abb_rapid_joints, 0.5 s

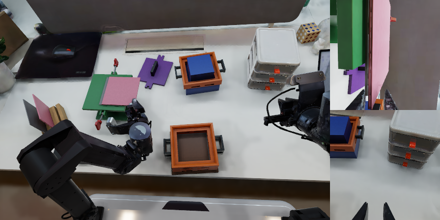R joints 10 50 51 -34 0 0, 293 -253 233, 81 15 -57, 18 -98 0, 17. L joints -42 101 25 66 -58 -98, 362 188 107, 95 29 -13, 13 4 99, 15. Camera -11 -9 742, 48 12 -87, 6 -99 -11
T_ROB_R: MoveAbsJ [10.5,49.6,50.7,-34.3,0.2,0.2], vmax, fine, tool0;
T_ROB_R: g_MoveTo 17.2;
T_ROB_L: MoveAbsJ [-41.9,101.1,25.3,66.4,-58.1,-97.8], vmax, fine, tool0;
T_ROB_L: g_MoveTo 15.0;

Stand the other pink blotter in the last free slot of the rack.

T_ROB_R: MoveAbsJ [10.5,49.7,50.7,-34.2,0.1,0.1], vmax, fine, tool0;
T_ROB_R: g_MoveTo 17.5;
T_ROB_L: MoveAbsJ [-41.9,101.8,25.1,68.4,-58.1,-97.2], vmax, fine, tool0;
T_ROB_L: g_MoveTo 0.0;
